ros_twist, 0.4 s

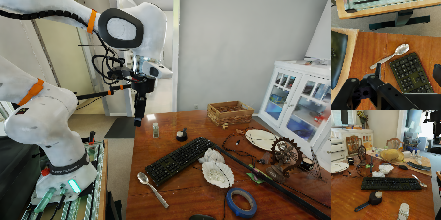R 268 -63 358, -25 -2 -97, 14 99 -6, 75. Camera 236 -491 605, 28 85 -45, 95 -32 -2

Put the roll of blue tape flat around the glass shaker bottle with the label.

twist: {linear: {x: 0.145, y: -0.123, z: -0.076}, angular: {x: 0.12, y: 0.17, z: -0.94}}
gripper: {position: 0.064}
